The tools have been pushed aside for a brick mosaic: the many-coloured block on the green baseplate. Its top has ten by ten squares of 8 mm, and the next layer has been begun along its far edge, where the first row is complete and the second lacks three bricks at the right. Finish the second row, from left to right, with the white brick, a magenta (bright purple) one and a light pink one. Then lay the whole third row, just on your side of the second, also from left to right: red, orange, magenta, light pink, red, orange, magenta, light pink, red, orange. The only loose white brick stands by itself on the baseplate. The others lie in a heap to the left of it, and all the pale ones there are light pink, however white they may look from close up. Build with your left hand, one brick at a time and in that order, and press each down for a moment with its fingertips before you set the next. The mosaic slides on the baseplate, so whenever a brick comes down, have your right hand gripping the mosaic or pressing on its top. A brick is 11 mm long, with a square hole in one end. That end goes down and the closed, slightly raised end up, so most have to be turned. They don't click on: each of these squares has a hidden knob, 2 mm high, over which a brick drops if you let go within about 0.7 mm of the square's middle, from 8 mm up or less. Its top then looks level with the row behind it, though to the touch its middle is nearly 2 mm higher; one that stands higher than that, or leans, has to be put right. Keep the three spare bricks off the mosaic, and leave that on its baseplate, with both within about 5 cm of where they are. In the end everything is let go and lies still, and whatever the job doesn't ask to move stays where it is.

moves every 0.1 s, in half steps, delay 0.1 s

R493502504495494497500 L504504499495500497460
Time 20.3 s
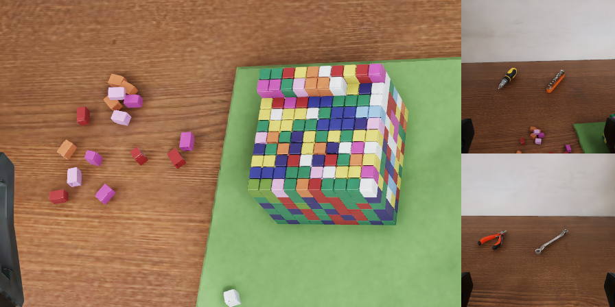C556 R522626304521511597598500479095 L403629326524510596597499476095

R485504505490490494500 L506508501491500496460
R472506510481480488500 L510514500484500491460
R462498513476470483500 L510516500477498487470
R453484517477462479500 L512508499476496483481
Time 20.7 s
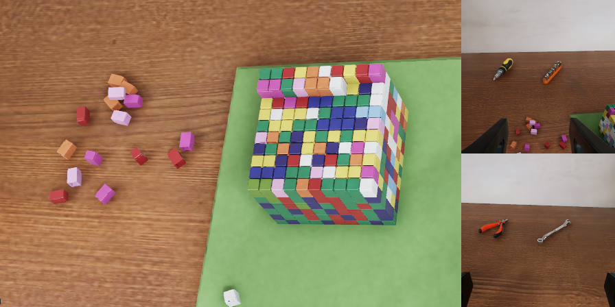C556 R520631305517520597598496483095 L405634326526518595597497474038

R447472518483458477500 L512494499477492481500
R443474519483454477500 L513486501479490480500
R443476519483454477500 L511488502480488482500
R441474521485450481500 L509490504478486484500
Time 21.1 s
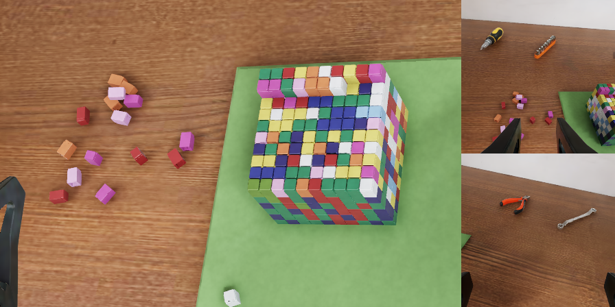C556 R514633308502535594599487503095 L408639325527533590596487476026

R441472521488448482500 L509490504478484484500
R441474521488448484500 L511488504478482484500
R440472524489446486500 L513486503480482486500
R440472524492444490500 L513486505481480488500
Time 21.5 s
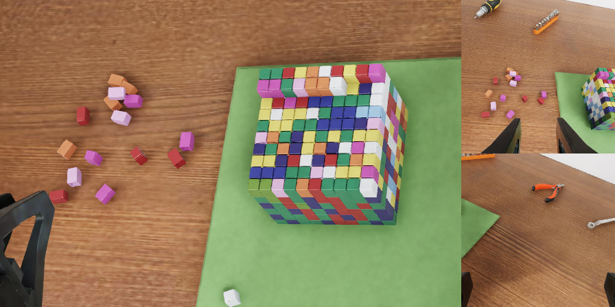C556 R507634311484548586595483527095 L411644323525548584596481482026

R440472526494444491500 L515486505481478490500
R438472526497442495500 L517486504480476492500
R438470526500440498500 L517486504482474494500
R439472528500440502500 L520486506485472495500
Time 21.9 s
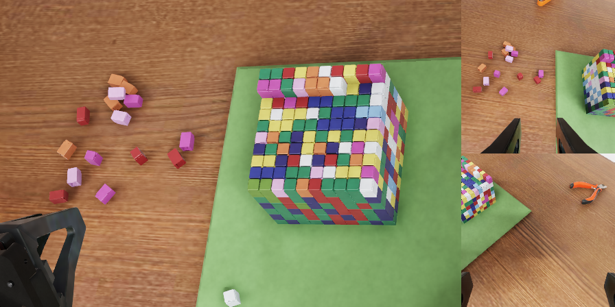C556 R498636314463559572583486554095 L414648321519564575598480493026

R439474528503440503500 L522486505487472497500
R439478530504440509500 L528492504490470500500
R439476530507440513500 L531494503493468504500
R441482532510440516500 L535504502500466508500
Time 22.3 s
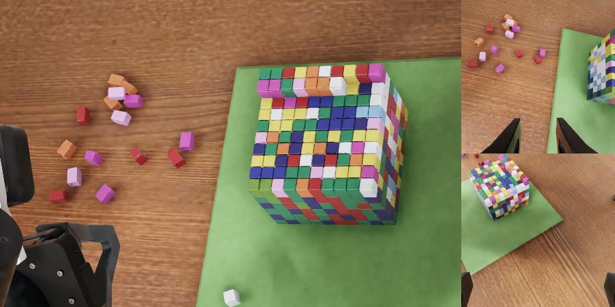C556 R492638318446562557568493573095 L418651319510573567599485502026

R441488532511442520500 L537510502506464509500
R444494535514444526500 L541518499515466511500
R448496532514448528500 L541516501521470510500
R459488526515460523500 L532502507524474505500
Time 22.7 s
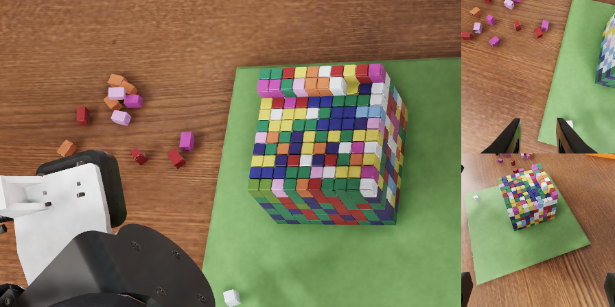C556 R485642322428558539548501588095 L424659315493577564599500512026

R463488525518464525500 L527490510524478499500
R465488526516468527500 L529484512524484497500
R467496526514470528500 L529486510522488497500
R472492521513476524500 L525486511520492498500
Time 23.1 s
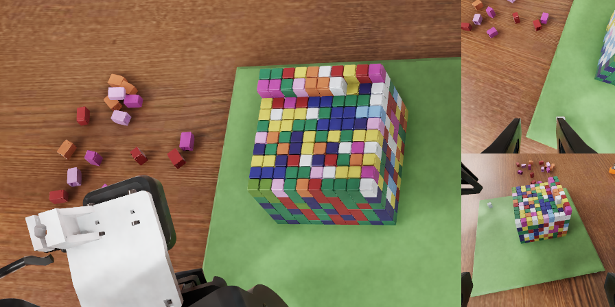C556 R481646326418549528534503594095 L427663314484572567598505518026

R476486520513480522500 L519488512516492497500
R480484519513484520500 L515490513513494495500
R482486518512486518500 L515492513511496495500
R482490518510486518500 L515494511511498495500
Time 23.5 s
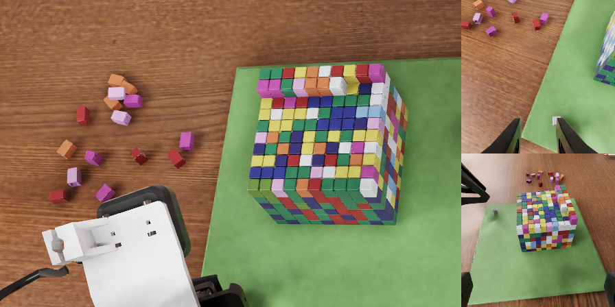C556 R478648327412541522526504597095 L428664314481570569598505521026

R483486516509488514500 L514494509509498496500
R485488516509490514500 L510496510509498496500
R485488518510490516500 L508498508507498496500
R487488515507492515500 L506496509508498498500
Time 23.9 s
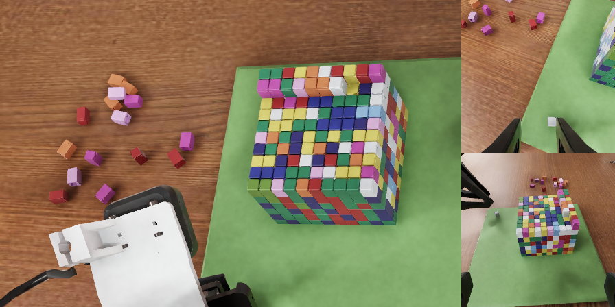C556 R478649329410538520522503597095 L429665314482569570598503521026

R489486513507492513500 L502496508508498500500
R490480510506494509500 L504494507508498498500
R490482512506494509500 L504494507508498498500
R492484510506496507500 L501494506508498500500
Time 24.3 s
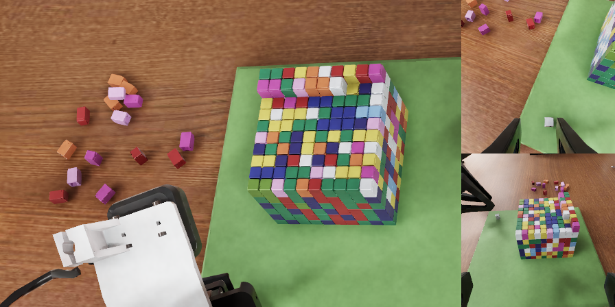C556 R477649329408535518521503598095 L430665314483569570598503521026

R492484510506496507500 L501494506508498500500
R494486508503498505500 L501494506506498499500
R495490505 L503494503
R498496502 L502496502
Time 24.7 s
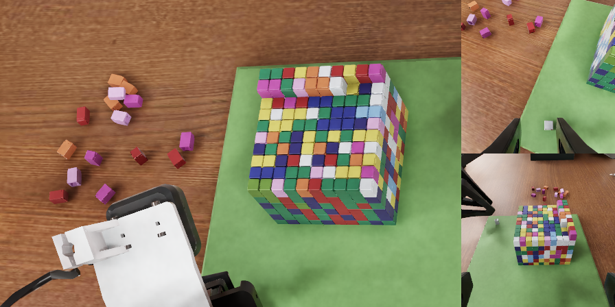C556 R476647330407532517519502598095 L430665315482567572597502522026

hold
hold
hold
hold
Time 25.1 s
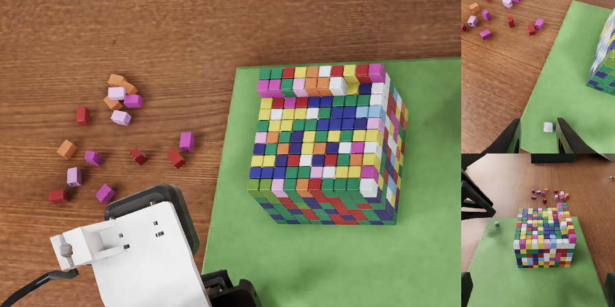C556 R476647330407532517519501598095 L430664315482567572597502523026

R493524504501500506500 L503504503
R483546506503498514500 L505508505
R473568498499498521500 L506512507500502498500
R465580483487496525500 L503514505
R458576479479498527500 L499514504
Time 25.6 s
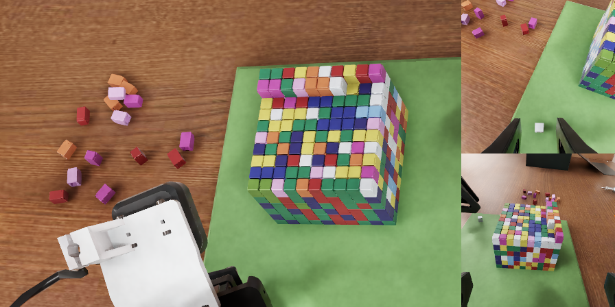C556 R474654335405525520518489598095 L432665316485567573597498522026

R456568479475498526500 L492516502495504507500
R467550471462498521500 L492514500495504505500
R468536468454500514500 L490516500495504507500
R467518479465502508500 L485522499495502507500
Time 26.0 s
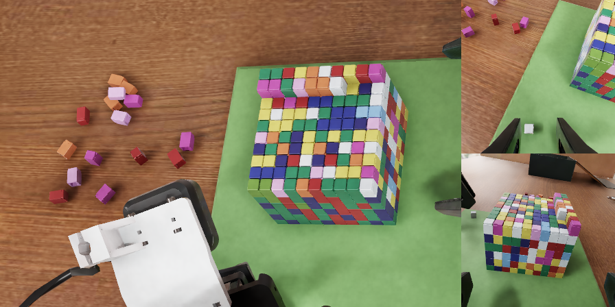C556 R467663335402513518517487598095 L434666316486566573598496521026

R473514481470502505500 L485520497495502507500
R480520484470504503500 L483520498495502507500
R485520489477506499500 L485518499495502507500
R484520491481506498500 L485520499495502507500
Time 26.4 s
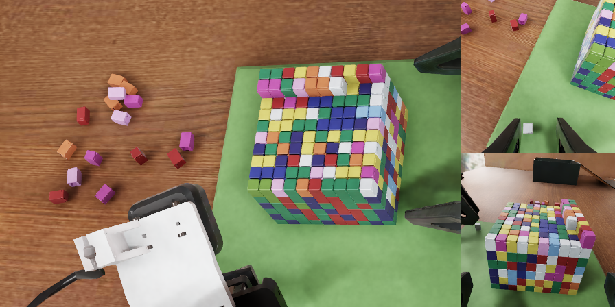C556 R463662335402511516515493599095 L434667316487566574598496521026

R482520494485506497500 L484520500495500507500
R485520497487508497500 L484518500495500507500
R485520499487508497500 L484518500495500507500
R492518500487508497500 L485516499495500507500
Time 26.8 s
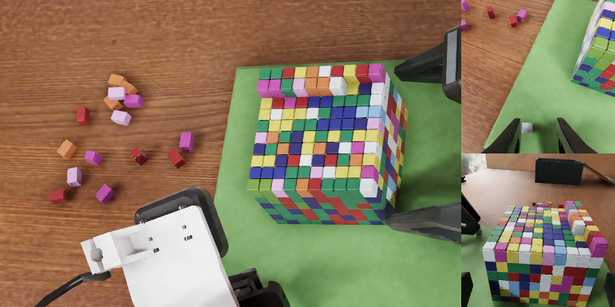C556 R459663334402510514514495599095 L434669316487566574598497521026

R492518502489508496500 L484516500495500507500
R491514504491508496500 L485514499495500505500
R491512506493508495500 L485512499497500505500
R491512506495508497500 L484512500495500505500
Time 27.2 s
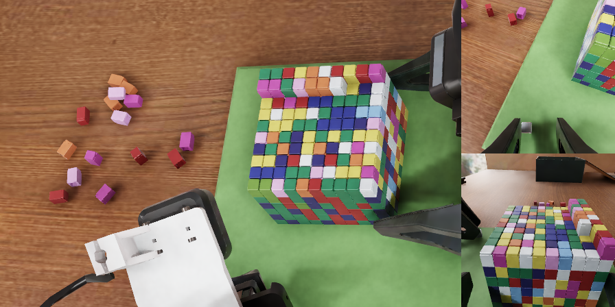C556 R458664334402511514514499599095 L434669316487567573598497521026

R496510509497508497500 L484512500495500507500
R499512506495508497500 L484512500495500505500
R502510508495508497500 L487510499497502505500
R502510508495508497500 L493508497
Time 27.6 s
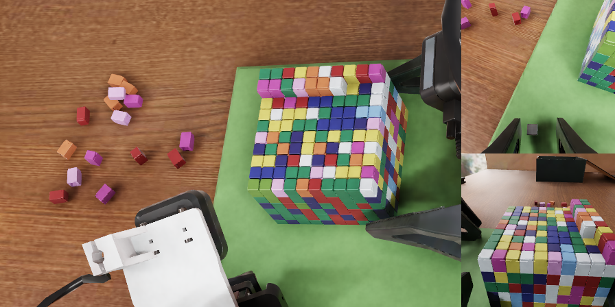C556 R457664334402511514514499599095 L432670316485567573598499521026

R502508508497508497500 L498504498
R502506508497508497500
R501506506497508497500
R501504504
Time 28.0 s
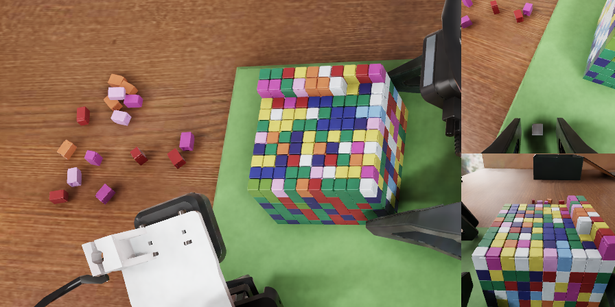C556 R457665335402512516516500599095 L432671316485567573598500520026

R500504500
R501502496
R501502494
R501502494
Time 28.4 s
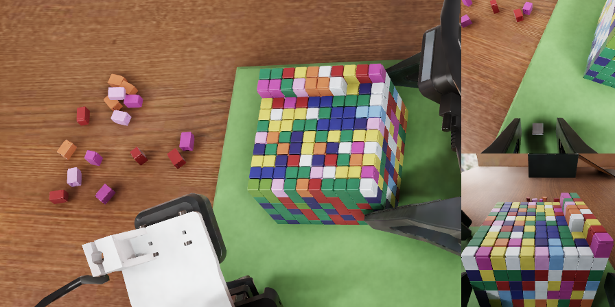C556 R457665336402513518518500598095 L432671316485567572598500520026

R501500496
hold
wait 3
R500498498502498500495 L502500500500500500495
R500498498502498500495 L502500500500500500495
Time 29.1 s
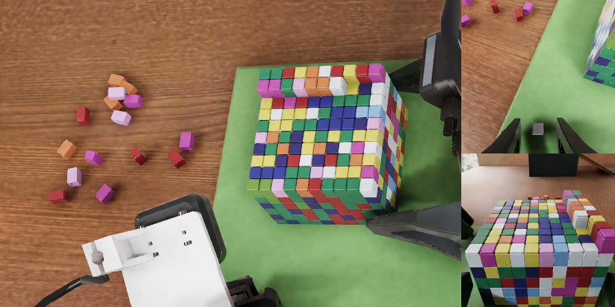C556 R457666335402513518518501598093 L432671316485567572598500520024

R500498500502498500495 L502500500500500500495
R500496500500498500495 L502500500500500500495
R500496500500500500495 L502500500500500500495
R500496502500500502495 L502500500500500500495
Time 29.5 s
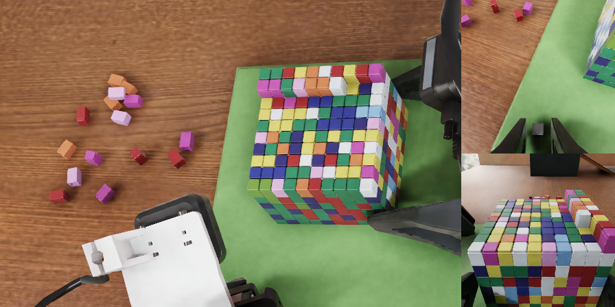C556 R457666335402513517517500598086 L432671316485567572598500520017

R500496502500500500495 L502498500500500500495
R500498500500500500495 L502498502500500500495
R500496502500500500495 L502498502500500500495
R500496502500500502495 L502498502500500500495
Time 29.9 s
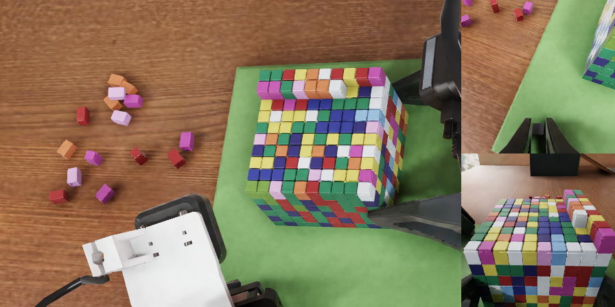C556 R457666335402513517518500598081 L432671316485567572598500520009

R500496502500500502495 L502498502500500500495
R500498500500500500495 L502498502500500500495
R500498500502500500508 L502498502500500498495
L504498501500500498495
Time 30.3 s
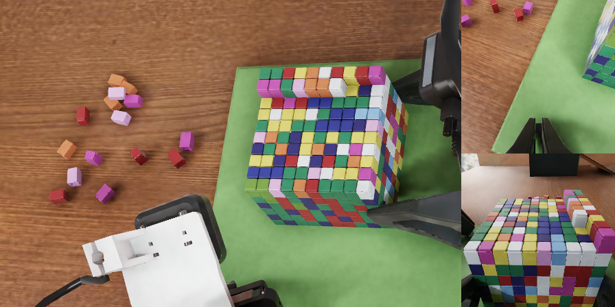C556 R457666335402513518518501598081 L432671316485567572598500520006

L502498502500500500508
hold
L504498501
hold
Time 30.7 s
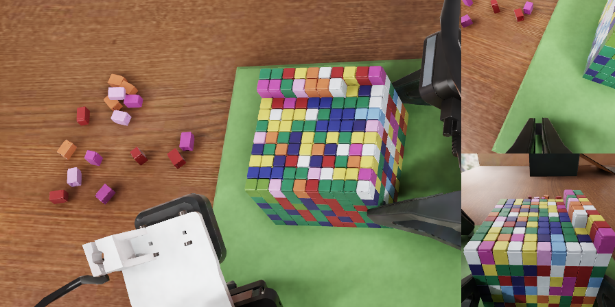C556 R457666335402513518518501598081 L432671316485567572598501520006

hold
hold
hold
hold
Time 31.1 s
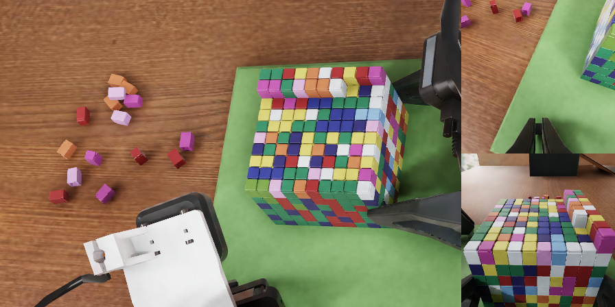C556 R457666335402513518518501598081 L432671316485567572598500520006

R500498500 L506472501502500491500
R500500500 L513444503505500485500
L518424506507502484500
L519420510507504486500
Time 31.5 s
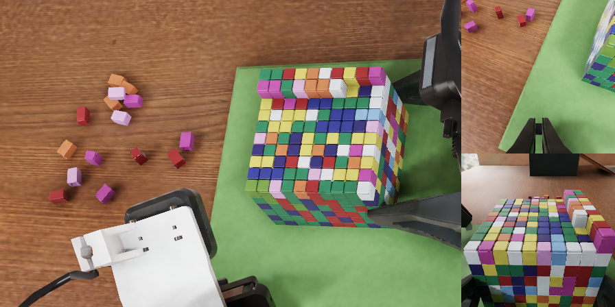C556 R457666335402513518518500598081 L432667316486567572598499520006

R500502500 L518420518505512495500
L520418526504522499500
L523426528505524503500
L533440538502532508500
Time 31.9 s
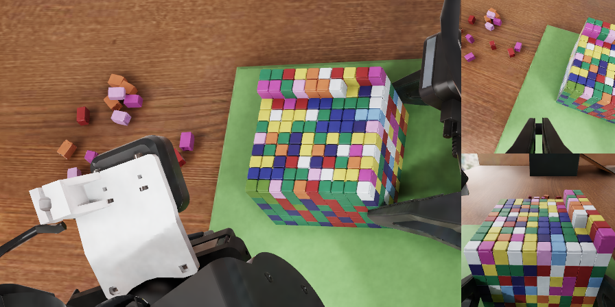C556 R457666335402513518518500598081 L435654319493566575599494515006

R500504500500500498500 L543454548501536512500
R500504500 L546462549500536510500
L555478551501538512500
L556498551499536513500
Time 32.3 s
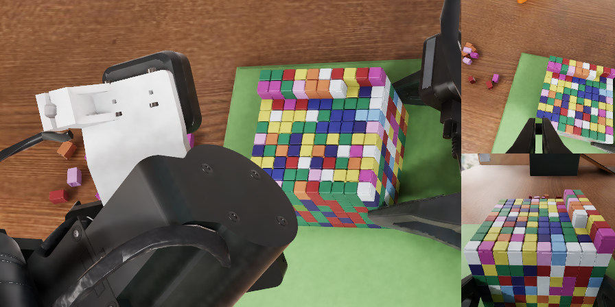C556 R457666335403514518518500598081 L441646328503564576600495501006

L554510547499534513500
L542510534498528511500
L541508519498522509500
L542506513499518504500
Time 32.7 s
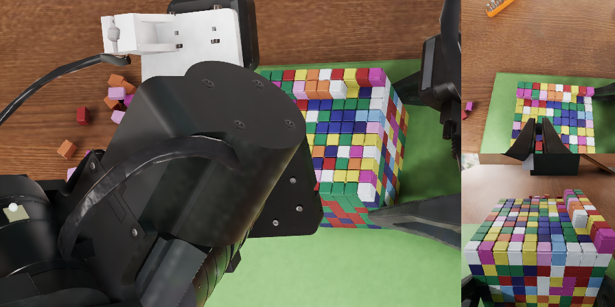C556 R457666335403514517518500598081 L448649335509566575599500488006

L541504511500514500500
L535502509502510500500
L530502508502508500500
L526500506502508498500
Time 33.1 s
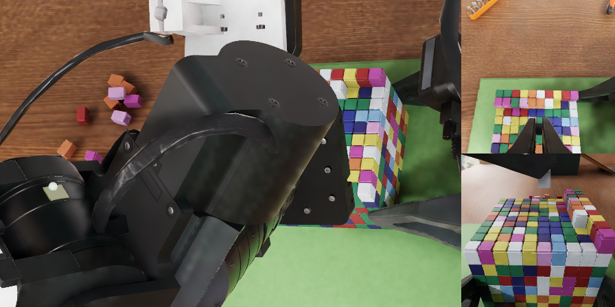C556 R457666335403514517518500598081 L452650336511566574599501485006

L528500504502508498500
L527500502502506498500
L529502502
L524500499
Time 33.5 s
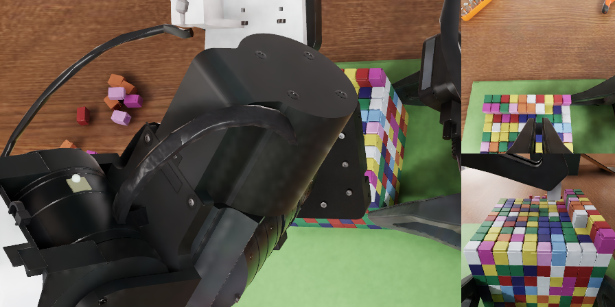C556 R457666335403514517517500598081 L454652337511567574599502483006

L518496500
L516492498
L516492498
L516492498
L516492498
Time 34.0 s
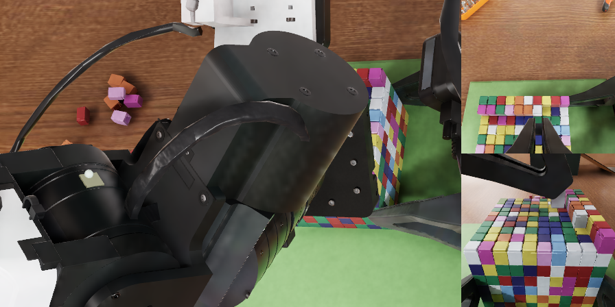C556 R457666335403514517517500598081 L455652338511567574599502483006

L512494497
L508498498
L504500499
hold
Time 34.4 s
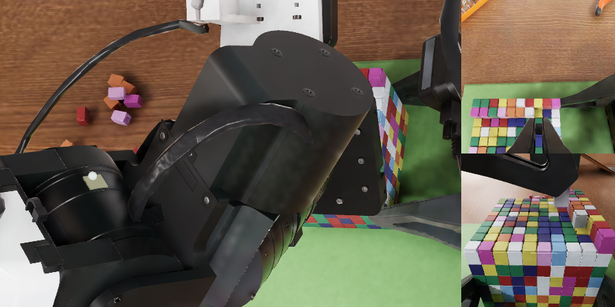C556 R457666335403514517517500598081 L456651338513566574598500482006

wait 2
L501504504
L499508506498500500500
L498510509
L498510509
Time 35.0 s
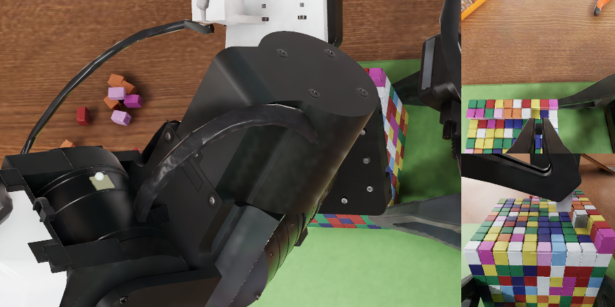C556 R457666335402514517517500598081 L457652338513566574598500482006

L500510510496500499500
L498510511
L494508512
L492506510
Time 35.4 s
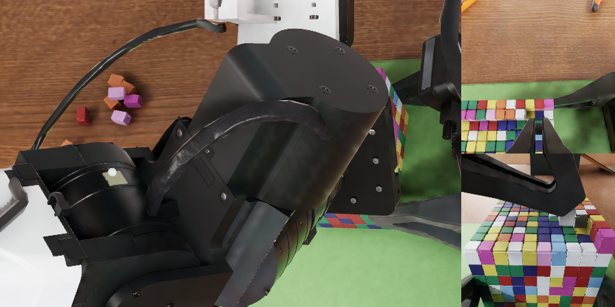C556 R457666335402514517517500598081 L458653338514567573598500481006

L492504510
L492504508
L492504508
L492502508
L492502508
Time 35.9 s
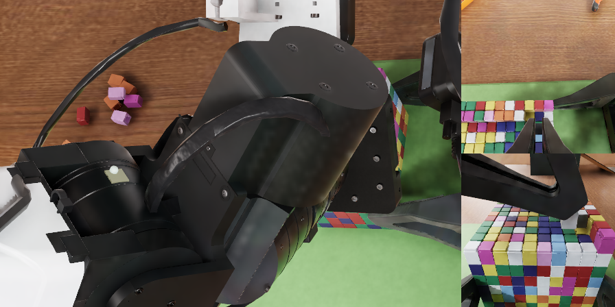C556 R457666335402514517517500598081 L458654339514567573598500481006

L493502506
L497502503
hold
hold
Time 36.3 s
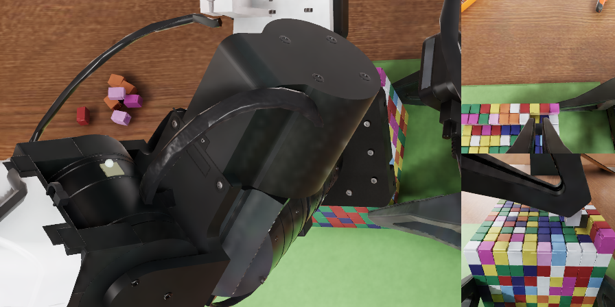C556 R457666335402514517517500598081 L457654339514567573598500482006

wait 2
L499502504
L497502507
L498504509
L500502508
L501502506
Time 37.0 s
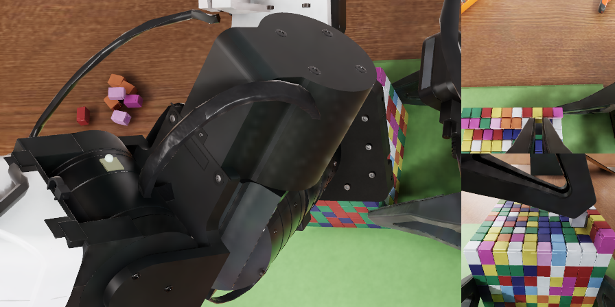C556 R457666335402514517517500598081 L457655340514567573598500482006

L501500506
L501500506
L501500506
hold
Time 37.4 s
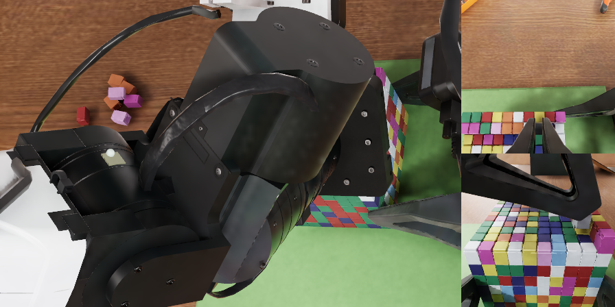C556 R457666335402514517517500598081 L456655342514567573598500482006

hold
hold
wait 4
L500500500500500500526
L500500500500500500526
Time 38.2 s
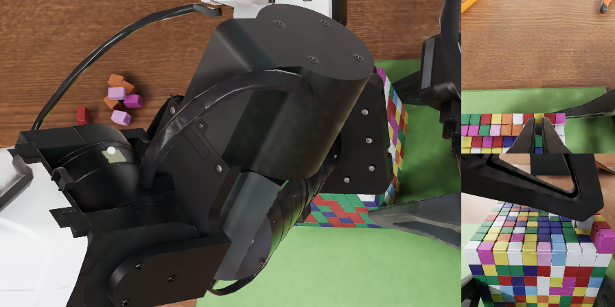C556 R457666335402514517517500598081 L457655342514567573598500482018

L500500500500500500514
hold
hold
hold
L500498500500500500469
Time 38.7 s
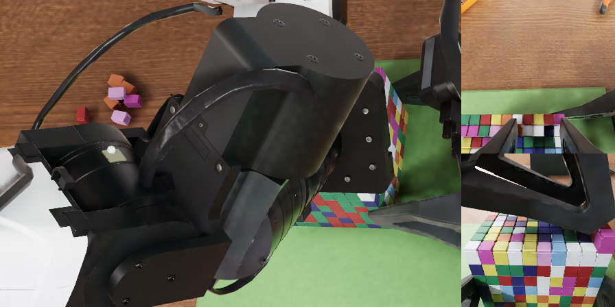C556 R457666335402514517517500598081 L457655342514567573598500482031

L500496500500500500469
L502496498500500500490
L503498497
L505498495
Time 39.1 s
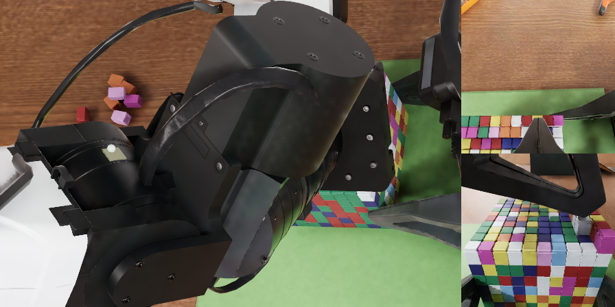C556 R457666335402514517517500598081 L457655342514567573598499482000

L505500493
L503506493
L500510492
L498514490497502503500
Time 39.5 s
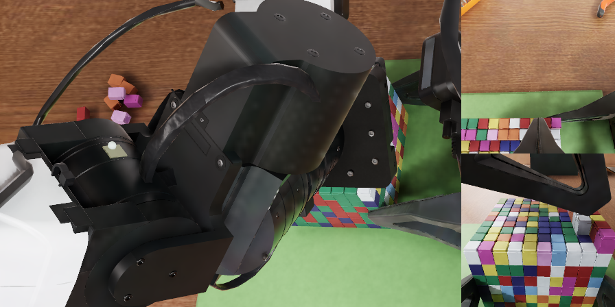C556 R457666335402514517517500598081 L457655342514567573598499482000

L495516487495502505500
L497516486495502505500
L497514486497502503500
L497512488
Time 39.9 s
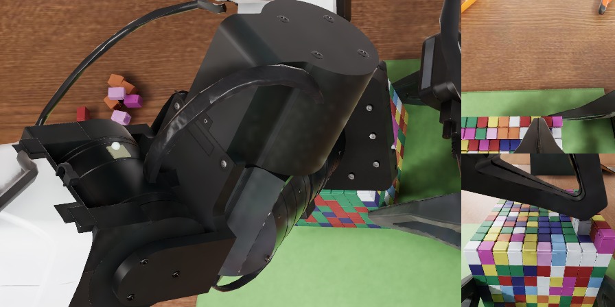C556 R457666335402514517517500598081 L457655342514567573598500482000

L497512488
L497512486
L497512488
L495512489
L494512491
L494512491
L494512491
L494512491
L494512491
L499466496503500495500
L504420501510500488500
